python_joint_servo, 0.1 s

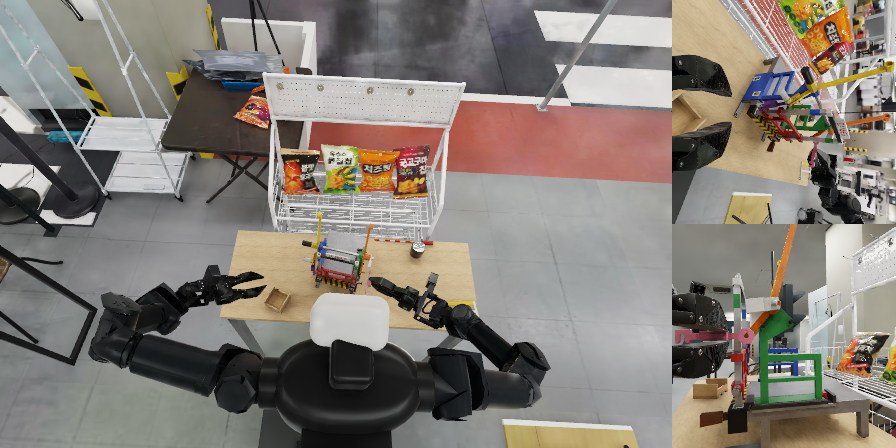R joints -11 -60 43 -96 -124 31 33, 395 -108 172, 46 89 0, -1 1 -100, 10. L joints 52 105 -5 -100 67 -42 -30, 369 273 192, 38 -82 -43, -91 -42 0, 34. Camera -125 42 1408, 52 -1 -85, 2 -100 3
right.servo_j([-0.188, -1.055, 0.759, -1.669, -2.171, 0.537, 0.579])
right.gripper.move(0.010)
left.servo_j([0.900, 1.833, -0.082, -1.743, 1.176, -0.727, -0.522])
left.gripper.move(0.034)

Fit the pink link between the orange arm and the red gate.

right.servo_j([-0.206, -1.034, 0.767, -1.645, -2.162, 0.555, 0.586])
right.gripper.move(0.000)
left.gripper.move(0.033)
